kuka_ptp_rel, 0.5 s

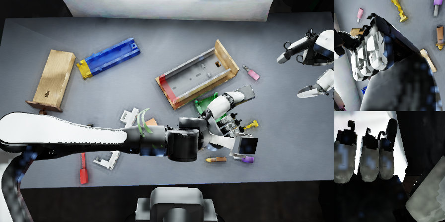R joints -59 -46 97 -38 63 31, 446 -295 221, -34 88 -34, -94 -35 3, 79, tips 36 123 70, 37 20 81, 25 72 4, 39 72 -9, 54 69 -26. L joints 12 -95 52 -148 -58 21, 390 -158 206, 94 -34 1, -3 -11 -99, 18, tips 31 -91 68, 31 -49 68, 17 -69 6, 32 -69 -7, 46 -70 -20. Camera 155 8 867, 29 2 -96, 0 -100 -2

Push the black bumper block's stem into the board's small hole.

R: PTP_REL {A1 19.65, A2 -3.36, A3 1.20, A4 -30.75, A5 -3.86, A6 33.17}
R: GRIP(59.5)
R: SET_thumb({thumb_x 1.2, thumb_y -7.5, thumb_z 0.1})
R: SET_index({index_x 1.5, index_y 7.5, index_z -0.8})
L: PTP_REL {A1 1.20, A2 3.05, A3 -7.12, A4 6.47, A5 7.84, A6 -23.94}
L: GRIP(0.0)
